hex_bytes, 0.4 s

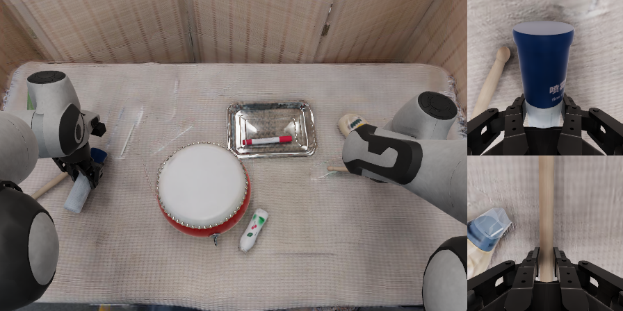R 360 837 312, 0 100 0, -5 0 -100, 16. L -411 841 283, -10 93 -35, 96 0 -28, 41. Camera 873, -1 92 39, 100 1 0

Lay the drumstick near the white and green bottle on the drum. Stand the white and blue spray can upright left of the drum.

6628665CD80D7F96EEFFF7CC84E6EB7CD96D86BFD8
